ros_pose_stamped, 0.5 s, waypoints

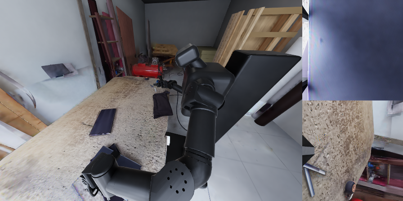R 403 -555 97, 85 -41 -33, -41 -91 6, 0. L 402 593 43, 3 26 -97, -100 10 0, 87. Camera 145 573 700, 21 -76 -62, -96 -27 0
right_pose: {position: {x: 0.4027, y: -0.5548, z: 0.0972}, orientation: {x: 0.800, y: -0.154, z: 0.561, w: 0.146}}
right_gripper: {position: 0.0000}
left_pose: {position: {x: 0.4017, y: 0.5933, z: 0.0433}, orientation: {x: -0.666, y: 0.734, z: 0.086, w: 0.097}}
left_gripper: {position: 0.0868}

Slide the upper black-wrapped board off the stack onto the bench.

right_pose: {position: {x: 0.4549, y: -0.6215, z: 0.0876}, orientation: {x: 0.822, y: -0.277, z: 0.463, w: 0.180}}
right_gripper: {position: 0.0340}
left_pose: {position: {x: 0.3949, y: 0.5332, z: 0.0390}, orientation: {x: -0.669, y: 0.739, z: 0.048, w: 0.056}}
left_gripper: {position: 0.0863}
